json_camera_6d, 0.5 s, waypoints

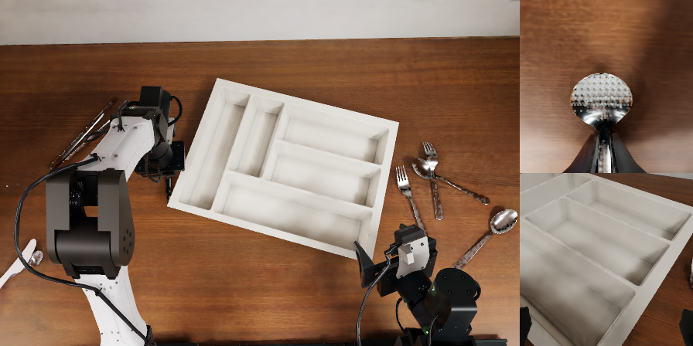R 225 123 796, -32 -64 70, 94 -33 13, 93. L -209 -5 969, -2 34 94, 100 -7 4, 9. Camera 912, 0 -37 -93
{"right": {"position": [0.225, 0.123, 0.796], "rotation": [-0.148, -0.698, -0.701, 0.936, -0.328, 0.129], "gripper": 0.093}, "left": {"position": [-0.209, -0.005, 0.969], "rotation": [-0.077, -0.939, 0.335, 0.997, -0.067, 0.042], "gripper": 0.009}}

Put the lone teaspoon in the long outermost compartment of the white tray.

{"right": {"position": [0.225, 0.123, 0.796], "rotation": [-0.148, -0.698, -0.701, 0.936, -0.328, 0.129], "gripper": 0.093}, "left": {"position": [-0.216, -0.022, 0.943], "rotation": [-0.065, -0.928, 0.368, 0.998, -0.060, 0.024], "gripper": 0.000}}
